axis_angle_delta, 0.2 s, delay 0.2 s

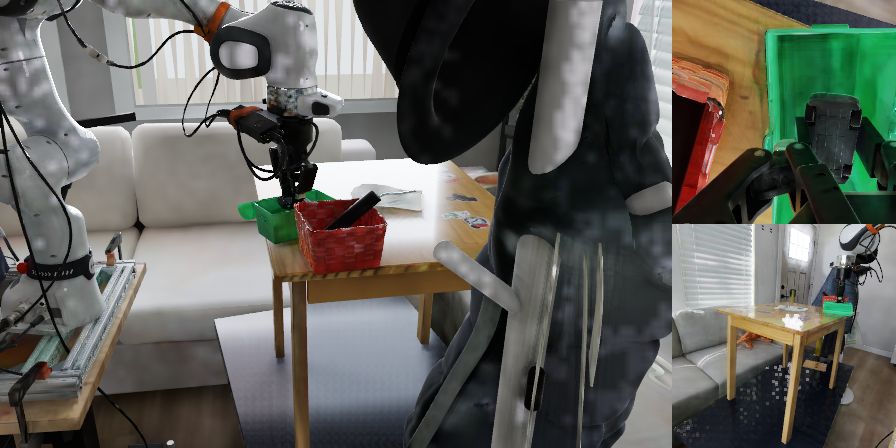R 479 -120 63, -2 2 -100, -48 88 3, 34. Camera 484 -1229 472, 6 92 -38, 100 -7 0

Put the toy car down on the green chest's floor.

position: 0.2 0.0 -2.0; rotation: -0.82 -0.57 0.05 1.8; gripper: 0.0
